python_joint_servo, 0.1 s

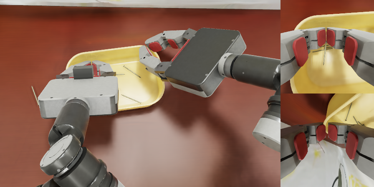R joints -45 114 -144 43 18 -45 7, 632 54 58, 47 52 -71, -74 67 0, 9. L joints -113 -104 145 -87 19 90 -55, 596 200 35, 60 -1 -80, -2 -100 -1, 11. Camera 313 112 769, 27 -5 -96, -6 -100 3
right.servo_j([-0.779, 1.995, -2.519, 0.757, 0.310, -0.779, 0.128])
right.gripper.move(0.009)
left.servo_j([-1.981, -1.823, 2.539, -1.514, 0.336, 1.577, -0.961])
left.gripper.move(0.011)

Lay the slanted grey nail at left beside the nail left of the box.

left.servo_j([-2.044, -1.857, 2.513, -1.516, 0.293, 1.649, -0.941])
left.gripper.move(0.010)
